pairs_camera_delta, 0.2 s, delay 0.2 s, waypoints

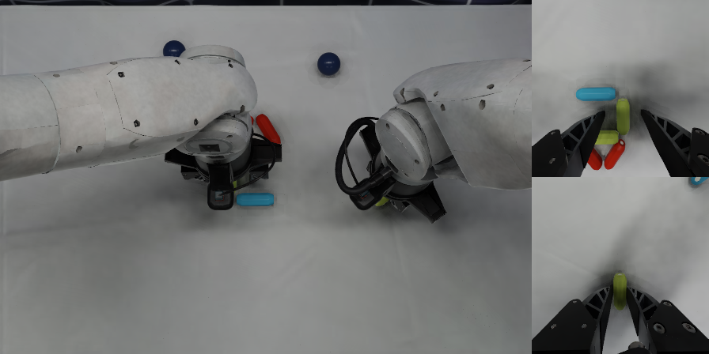R 177 18 867, 1 31 95, -58 -77 25, 17. L -51 -4 875, 1 31 95, -100 0 1, 56. Camera 847, -1 -31 -95

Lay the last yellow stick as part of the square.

R: position x=-40 y=-31 z=-63 rotation rx=-0.3 ry=-3.6 rz=-11.8 grip=-14 | L: position x=-70 y=-47 z=-47 rotation rx=+3.2 ry=-1.2 rz=-4.3 grip=-1
